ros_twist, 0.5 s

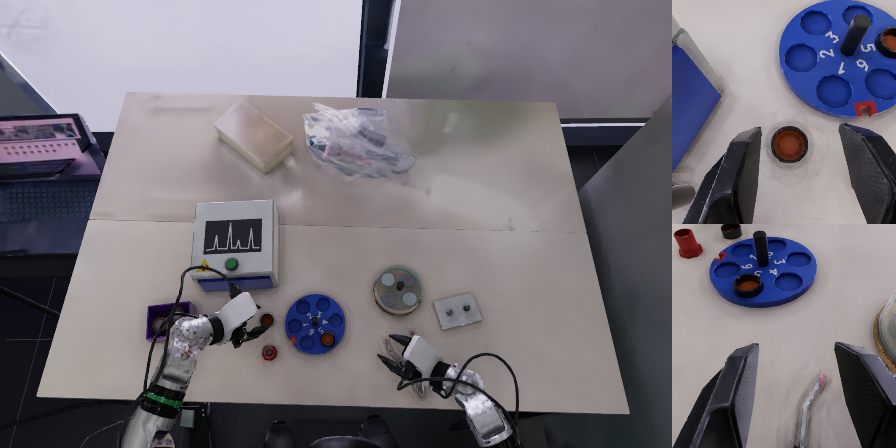R 248 -91 61, 49 76 -42, 84 -54 -2, 42. L 302 169 67, 38 -64 -67, -85 -53 2, 43. Camera 78 15 985, 43 0 -90, 2 -100 0

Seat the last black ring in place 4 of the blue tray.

right_twist: {linear: {x: 0.000, y: 0.000, z: 0.000}, angular: {x: 0.00, y: 0.00, z: 0.00}}
right_gripper: {position: 0.043}
left_twist: {linear: {x: 0.005, y: 0.003, z: -0.034}, angular: {x: 0.14, y: 0.09, z: 0.00}}
left_gripper: {position: 0.043}
